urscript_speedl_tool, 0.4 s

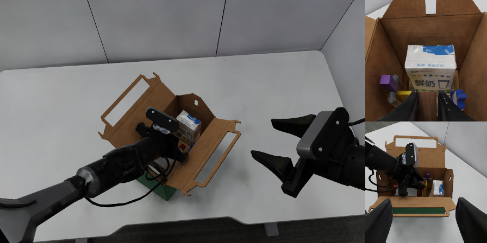R 143 441 188, -68 51 53, 58 -6 81, 60. L -24 693 313, 41 69 60, 81 3 -59, 17. Camera 845, 0 89 45, 100 0 0

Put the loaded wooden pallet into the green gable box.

speedl(in_tool([0.000, 0.000, 0.000, 0.00, 0.00, 0.00]), a=5) # right
rq_move(101) # right
speedl(in_tool([0.004, 0.003, -0.004, -0.02, 0.00, 0.02]), a=5) # left
rq_move(169) # left
